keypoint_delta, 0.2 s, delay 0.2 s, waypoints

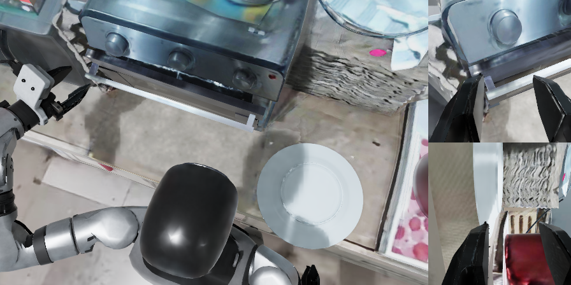R 216 905 -35, 14 8 99, 1 -100 8, 43. L -254 644 310, 58 34 75, 76 12 -64, 43. Camera 950, 0 96 28, 100 0 0

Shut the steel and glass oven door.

done
